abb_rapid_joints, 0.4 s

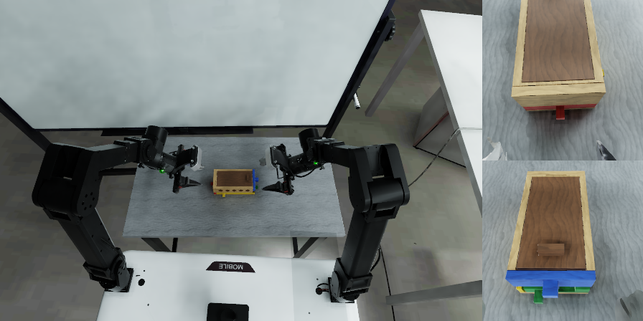R joints 11 114 64 -28 -55 -76, 325 -95 36, -7 82 -56, 100 7 -1, 85. L joints -9 105 57 -26 45 71, 319 122 30, 4 -74 -67, -100 -7 1, 59. Camera -86 -24 817, 51 1 -86, 4 -100 1
T_ROB_R: MoveAbsJ [10.8,114.0,63.9,-28.1,-54.8,-76.1], vmax, fine, tool0;
T_ROB_R: g_MoveTo 85.2;
T_ROB_L: MoveAbsJ [-9.3,105.4,56.8,-26.2,45.4,70.8], vmax, fine, tool0;
T_ROB_L: g_MoveTo 59.2;

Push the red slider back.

Stop;
